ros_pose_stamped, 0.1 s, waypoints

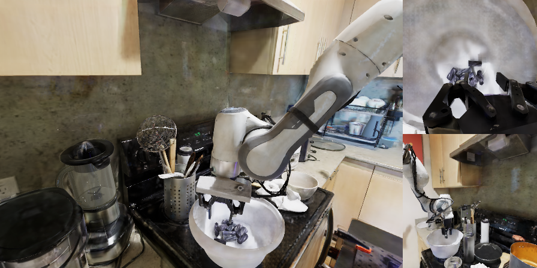R 493 245 107, 1 -2 -100, 87 49 0, 56. Camera 192 677 548, 64 -71 -31, -74 -68 3
pose: {position: {x: 0.4927, y: 0.2448, z: 0.1066}, orientation: {x: 0.504, y: 0.864, z: -0.004, w: 0.010}}
gripper: {position: 0.0560}

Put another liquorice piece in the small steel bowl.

pose: {position: {x: 0.4855, y: 0.2465, z: 0.0893}, orientation: {x: 0.506, y: 0.862, z: 0.000, w: 0.001}}
gripper: {position: 0.0552}
